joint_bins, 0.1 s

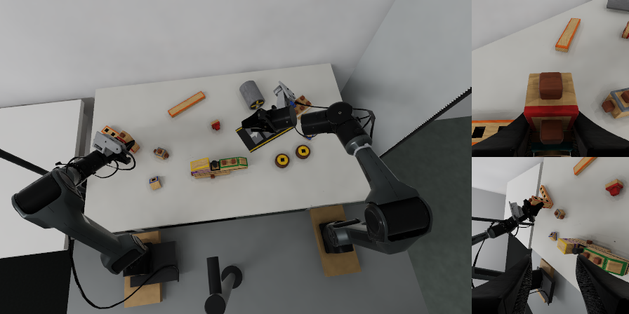R joints 3 85 -60 67 67 -29, 302 -69 255, 13 85 -51, 19 -52 -83, 49. L joints 31 110 -45 87 -56 -31, 385 359 69, 69 -51 -52, -61 -79 -4, 31. Camera -46 -5 908, 37 -2 -93, -9 -100 -2

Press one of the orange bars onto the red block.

128 128 128 128 128 128 135 128 128 128 128 128 128 0
